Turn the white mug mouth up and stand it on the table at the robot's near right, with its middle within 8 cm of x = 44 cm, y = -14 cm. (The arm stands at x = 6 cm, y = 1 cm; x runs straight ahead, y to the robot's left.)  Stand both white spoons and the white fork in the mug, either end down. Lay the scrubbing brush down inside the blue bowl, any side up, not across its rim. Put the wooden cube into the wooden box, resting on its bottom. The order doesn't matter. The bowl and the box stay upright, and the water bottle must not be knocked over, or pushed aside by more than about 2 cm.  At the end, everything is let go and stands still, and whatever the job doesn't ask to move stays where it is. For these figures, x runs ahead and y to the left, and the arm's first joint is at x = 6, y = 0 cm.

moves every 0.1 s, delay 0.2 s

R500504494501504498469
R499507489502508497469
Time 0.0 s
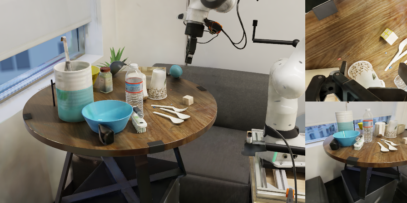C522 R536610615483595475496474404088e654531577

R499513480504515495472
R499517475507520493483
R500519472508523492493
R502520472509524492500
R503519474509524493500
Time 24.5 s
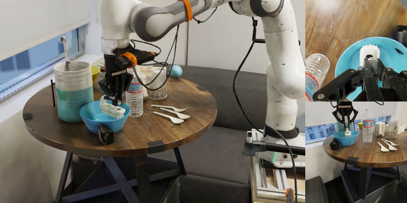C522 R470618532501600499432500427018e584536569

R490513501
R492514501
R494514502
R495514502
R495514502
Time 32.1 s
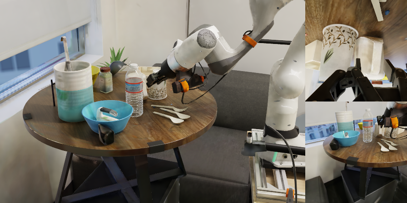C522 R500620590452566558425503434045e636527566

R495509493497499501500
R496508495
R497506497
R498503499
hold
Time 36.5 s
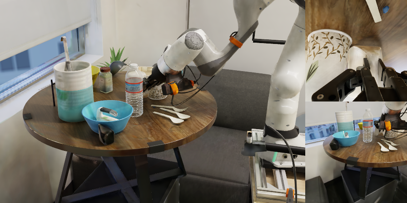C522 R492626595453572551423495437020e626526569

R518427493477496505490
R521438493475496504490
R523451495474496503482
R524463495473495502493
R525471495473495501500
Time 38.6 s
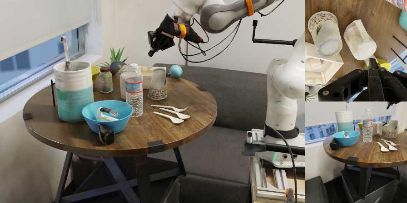C522 R497593598447583516424461449000e649529577

R485519498514499491533
R479525500519500488523
R474529502521502486513
R470530503522504485500
R471533504520504487500
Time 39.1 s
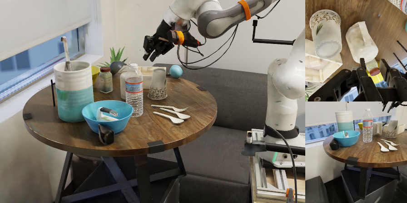C522 R495598596452584524424472442033e643528575

R473536505517504490500
R479537506512504493500
R485537506508505496500
R490533506506504498500
R492529505505504500500
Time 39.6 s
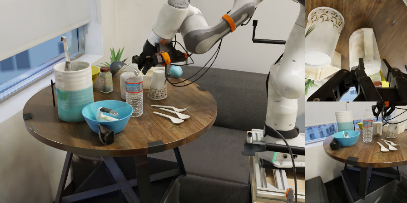C522 R487614595464584540421496438035e625526573

R493519503504503502500
R494517502503502502500
R495516502502502503500
R496516502502502503500
R497512502502502502500
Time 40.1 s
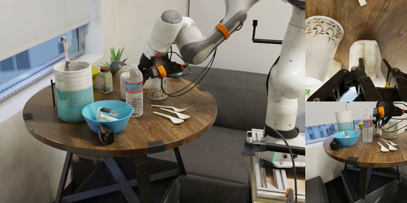C522 R485623595467584543420499440035e618526574

R498511501502502502500
R498510501502502502500
R498510501502501503500
R498511501502501502500
R498511501502501502500
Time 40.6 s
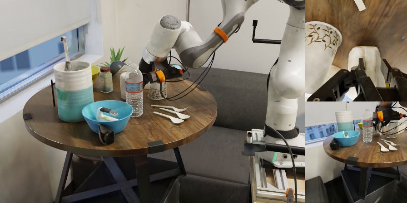C522 R485627595467584543420499440035e615526574

R498510501502502502500
R498507501502502502500
R498504501502502503500
R498502501502501503500
R498501501502501503500
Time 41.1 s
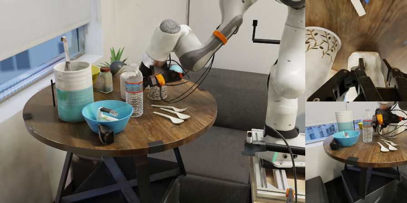C522 R485630595467584543420499440035e613526574

R499501502502501502500
R500501502502501502500
hold
hold
hold
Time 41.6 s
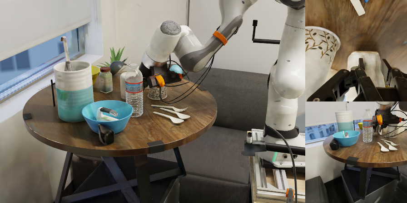C522 R484630595466583544420499440035e613526574

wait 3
R500500501
R501501502
R501501502
hold
hold
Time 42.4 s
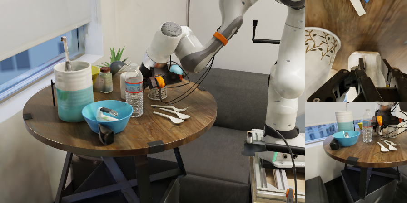C522 R484631596465582545419498441035e613526574

hold
hold
R500500500500500500464
R500500500500500500464
R500499500500500500467
R500499500500500500478
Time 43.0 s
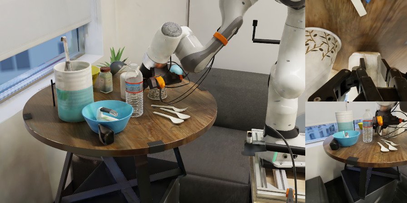C522 R485631596465582545419498441027e613526574

R500499500500500500480
R500499500500500500480
R500499500500500500480
hold
R500495500
R500491500498500500490
R500481500497500500490
R500471500495500501490
R501449500490500501490
R501428500487499502490
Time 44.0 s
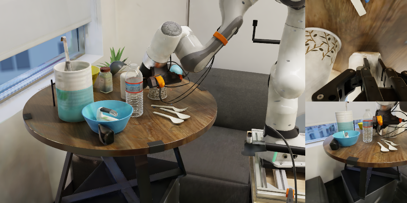C522 R485630596466583544419497442020e614526574

R503422504482498503490
R508424508479498504490
R513437510476497503490
R515449510474496503490
R515458509473496503490
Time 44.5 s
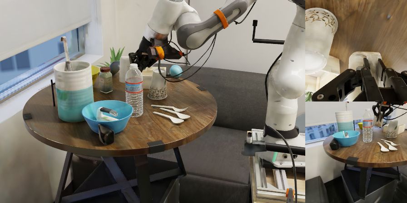C522 R485608600462589523418479447020e625526575

R515463507473496503490
R515466505473495504490
R514466503472495505490
R514467503472495505490
R515466503472495506490
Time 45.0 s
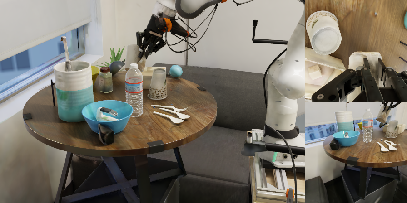C522 R490598607458591496419461457020e633526579

R514467503472495506490
R514467503472495507490
R513468503471495508490
R513469503471495509490
R513470504471495509490
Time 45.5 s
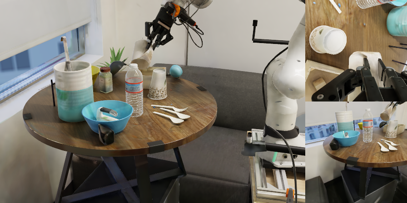C522 R498591614454581463421444476020e636527585

R512471505472495509490
R510473506472495509490
R509475507472496509490
R508477508473496509490
R508478510473497509490
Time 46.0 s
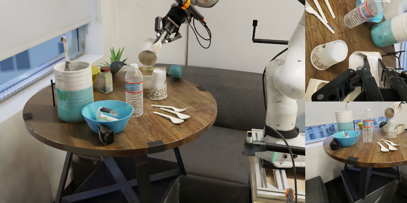C522 R506587618449562440425434496020e637528589

R508479510473497510490
R509480511473497510490
R510483512473497510490
R510485513474498510490
R510488513475498510490
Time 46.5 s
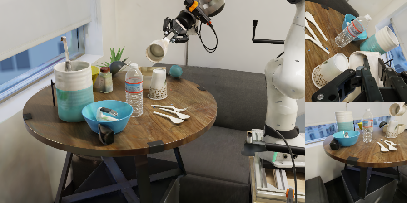C522 R514585623446533422428434521020e630528593

R510490513475498510490
R511493514475499510490
R512498516475500510490
R515502516475500510490
R518504516474500510490
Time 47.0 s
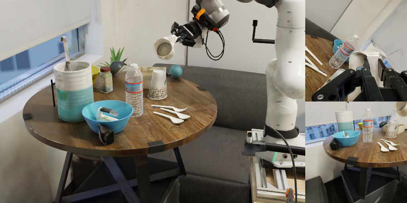C522 R522584627445501416432441544020e611529595

R520506515473501511490
R522506515473501511490
R524507514473501512490
R526507514473502512490
R527510514472502512490
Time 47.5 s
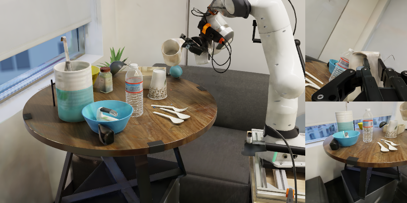C522 R532590632445468423434459563020e591539603

R528513513472503512490
R528519513472503512490
R527524512473503512490
R520516511480503511490
R519519511482504511490
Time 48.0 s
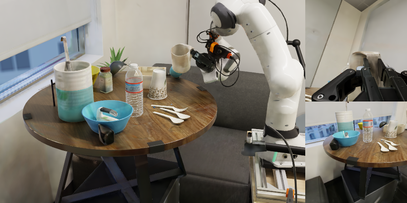C522 R541599634446444437436478574020e582550614

R520521510482503511490e496537533
R520520509483503511490e502534533
R521522509484503511490
R521520510486503510490
R518518510488502510490e509532529
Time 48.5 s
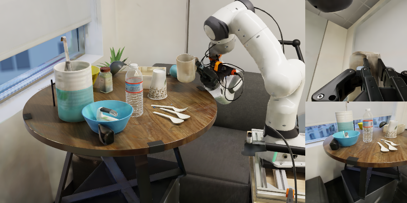C522 R547611635447429454438495579020e578564625

R515515509490502510490e512526526
R512507509493502509490
R509504509497503508490
R506502508499502507490
R504501506500502507490e514506512
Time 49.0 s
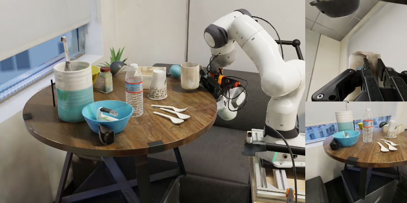C522 R552621637449421466439505579020e580574634

R504501505500502507490e515505513
R504502504501502506490
R505502505501503506490
R504502505501503506490
R502502504501503505490e508505508
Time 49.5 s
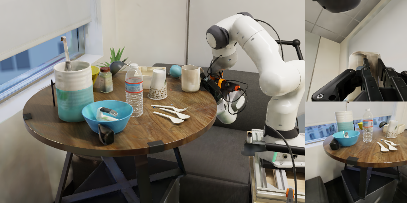C522 R553624637451419467439505579020e583577638

R501501503501503504490e507504506
R501501503501503504490
R501501503502503503490
R501500503502503503490
R501500503502503503490
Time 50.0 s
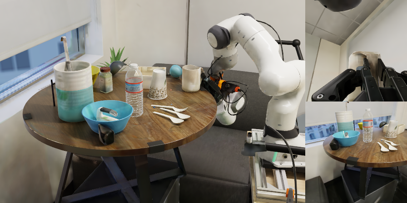C522 R553625637452418468439505579020e585578639

R501500503502502503490
R501500502
hold
hold
hold
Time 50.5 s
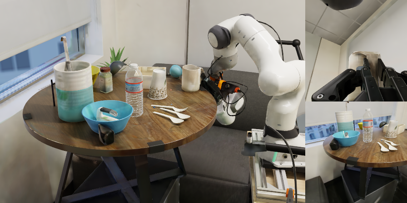C522 R553625638453418467440502580020e585578640

hold
hold
R500499501499500500514
R500499501499500500514
R500499501499500500514
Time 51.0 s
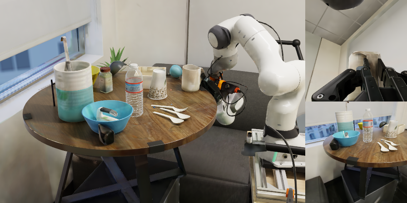C522 R553625638454418467440501580020e586578640

R500499500499500500507
R511495509e513496506
R522492517e521495509
R531481524505500499500
R536471527510499499500
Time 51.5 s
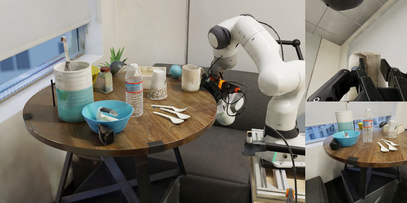C522 R555625639454417467441501581034e587578641

R526461519518498497500
R514454508524497496500
R501453496528496496500
R492456486530495495500
R486464476531496494500
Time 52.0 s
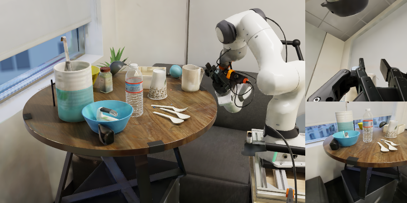C522 R565616648454423457442490581034e595572641

R484471470531497494500
R482478465530498495500
R481482461529499495500
R480486458529500496500e521446448
R481488455529500496500
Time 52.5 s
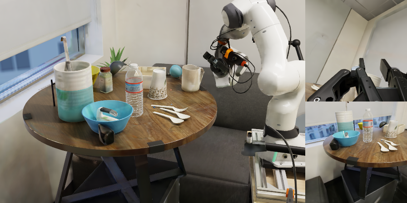C522 R561605642454445430437465569034e598554630

R482488454529500496500
R482487453529501496500
R482487453529501496500
R483487453529501497500
R484488453529501497500
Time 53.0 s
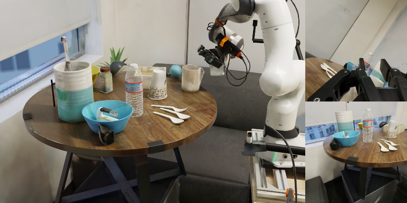C522 R553602628455478413433444549034e606538612

R484488454528501496500
R484489454528502496500
R484489455527502495500
R484491456527503495500
R485493457527503495500
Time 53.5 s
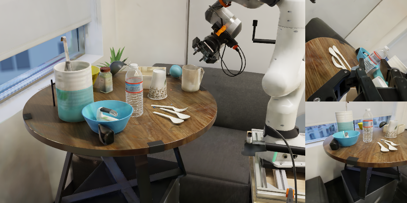C522 R546599616458507410432431526034e619528593

R485498458527503495500
R486501459527504495500
R487506461527504495500
R487509463527504495500
R488513465527504496500
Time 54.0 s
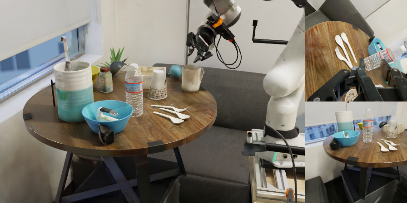C522 R538598600461542418430429497034e637527572

R488515467527504496500
R489519469527505497500
R489521470527505497500
R489522471528505497500
R490523472528505497500e534521470
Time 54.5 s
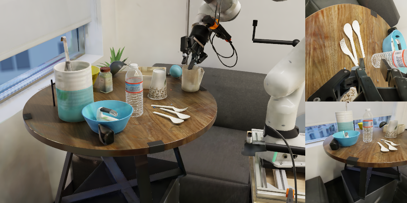C522 R532602589464566434429435474034e647530559

R489523474528505498500e531520473
R489522475527505499500
R489522476527505499500
R489522478527505499500
R488522479528505500500
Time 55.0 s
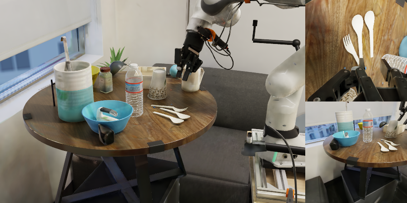C522 R526611576468586460428451451034e654535549

R487521479528505500500
R487520480528505501500
R486519480527504501500
R486517483525504502500
R486513488523505502500
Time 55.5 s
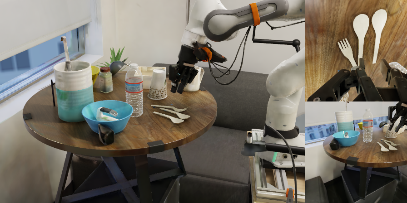C522 R521620565471595492428473436034e655539541

R486508493519505503500
R488502499513506503500
R488500501510505504500
R488499502509505504500
R489499501509505504500
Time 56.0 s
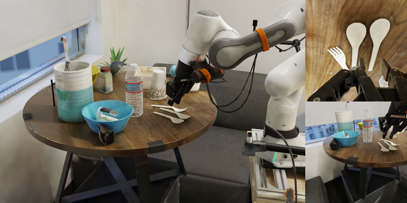C522 R519627557473595515429491430034e653542534

R489499499509505504500
R490499499508505504500
R490499500508505504500
R490499500508505504500
R491498502506505504500
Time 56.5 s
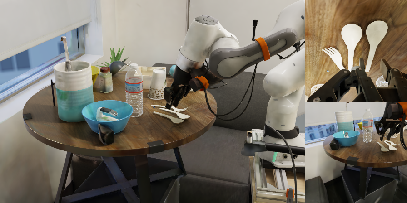C522 R517629555473593524430499429034e651544530

R492496504504505505500
R493495506503505505500
R494494506502505505500
R494494506502505505500
R494494506502505505500
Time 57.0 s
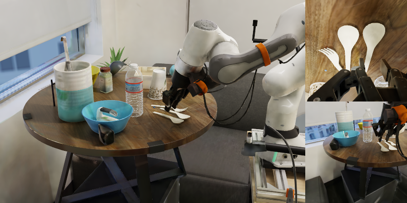C522 R516630553474592529430502429034e650545528

R495495505502504504500
R497497504501502503500
R499498502
hold
hold
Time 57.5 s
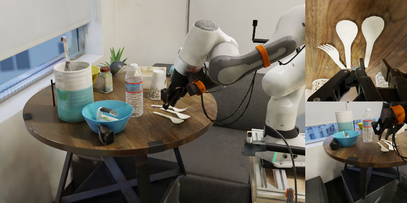C522 R514629555471590531427500432034e650546527

R501502500
R501502500
R501502500
R501502500
hold
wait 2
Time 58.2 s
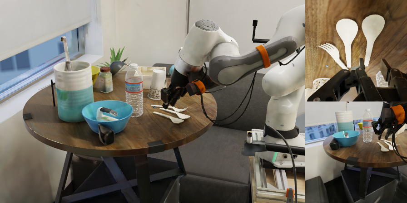C522 R514628555471590532427500432034e650546527

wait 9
R500507500
R500514499
R500519499
R500521498500499499500
R500519498
R499513498
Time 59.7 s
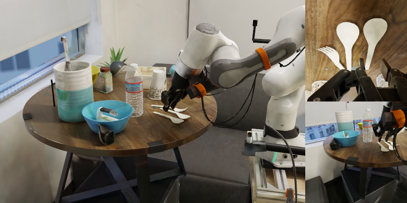C522 R515633555471590532428501431034e650545527

R498510499
R497510500
R497511500
R497512501499501501500
R497511501
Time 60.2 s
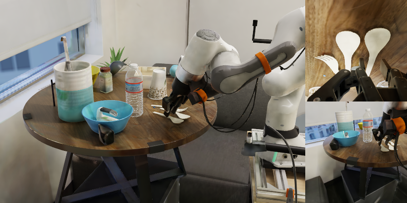C522 R515636555471590531429502429034e649545528

R497508501
R497506500
R497503500
R497502500
R497502500
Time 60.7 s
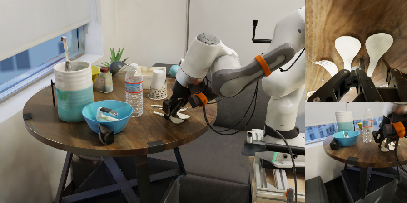C522 R515639555470590531430501429034e648544528

R497502500
R497502501
R497500500
R498499499
R498498498
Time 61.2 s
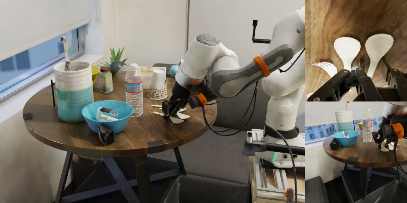C522 R515640555470590531429501430034e647544527

R499498498
hold
hold
hold
hold
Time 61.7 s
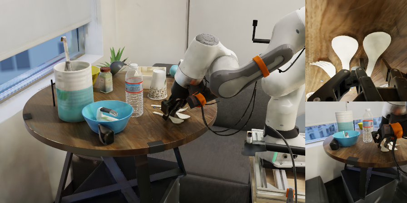C522 R514639555470590531429500430034e647544527

R501500500500500499465
R501500500500500499465
R501500500500500499469
R501500500500500499479
R501500500500500499487
R501500500500500499487
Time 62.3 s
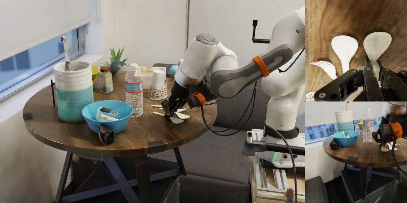C522 R514639555470590531429500430013e647544527

R502487502499500499487
R502474503
R508460518494501495490
R515451531489501492490
R521451544485501488490
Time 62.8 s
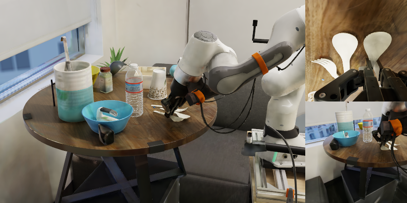C522 R514636555472591529427500432013e647544528

R523456550482501486490
R524462552481500485490
R523466551480500485490
R521467552480500484490
R520467553480501484490
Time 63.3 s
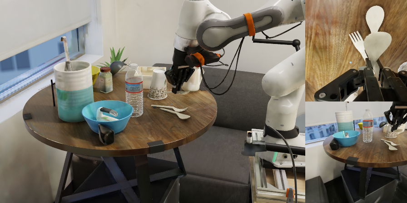C522 R524618573489599507422496437013e646538536

R518467554480501484490
R518467555479501484490
R518466555479500484490
R517466556479500484490
R517466557479500483490
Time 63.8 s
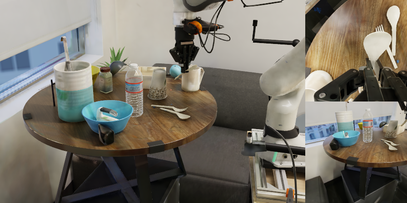C522 R532606590506598483418495443013e635531548

R516466557479501483490
R514469554480501484490
R512473551482500486490
R509478543485499488490
R510484541485499487490
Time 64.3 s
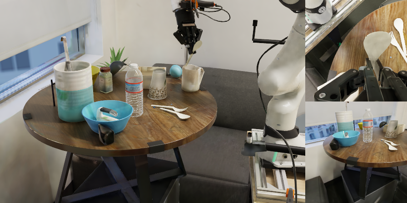C522 R541593609522587456414496449013e621526569

R511488541483500486490
R506509533486500488490
R500528526490500491490
R497538517493499492490
R497543511497498494490
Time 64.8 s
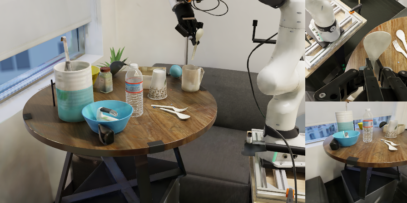C522 R545589622532572438412497452013e610528589

R496543510500498496490
R496541509502498498490
R497531506503498499490
R499528505503497500490
R499526505504497500490
